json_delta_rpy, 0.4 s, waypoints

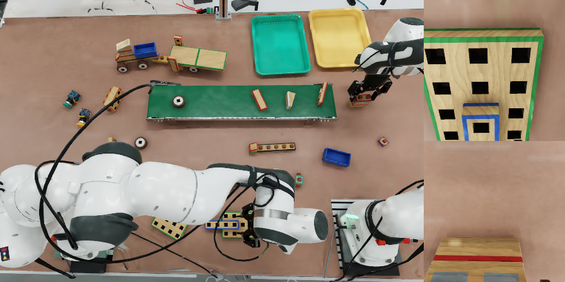R 479 -584 46, -26 -1 -97, 5 -100 0, 86. L -25 -57 73, -1 50 -86, -100 -1 0, 53. Camera -22 4 1024, 31 4 -95, 1 -100 -4

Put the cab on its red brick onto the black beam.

{"right": {"position": {"x": 1.1, "y": -0.6, "z": 0.6}, "rotation": {"roll": 0.0, "pitch": 0.0, "yaw": -0.1}, "grip": 0.51}, "left": {"position": {"x": 0.1, "y": -0.1, "z": -0.1}, "rotation": {"roll": 0.0, "pitch": 0.0, "yaw": -0.1}}}
